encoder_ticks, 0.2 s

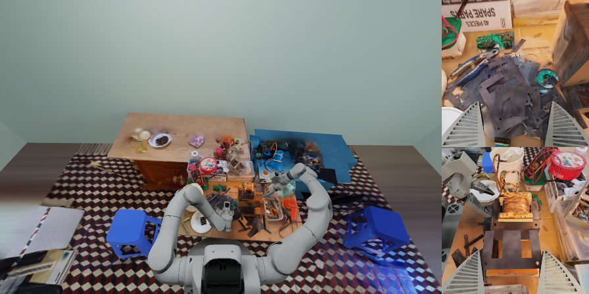R joints 57 -57 -146 -60 62 20 70, 523 -322 273, 1 57 -82, 100 -7 -4, 100. L joints -42 -4 143 -113 -152 -42 54, 437 -44 91, 53 -2 -85, -12 -99 -5, 113. Camera -69 18 1460, 65 -2 -76, -1 -100 2
2702,1396,391,1362,2749,2270,2849,100,1571,2002,3674,766,323,1574,2668,113

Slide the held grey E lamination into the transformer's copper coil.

2695,1407,392,1375,2760,2269,2849,96,1568,1971,3681,785,269,1554,2646,114
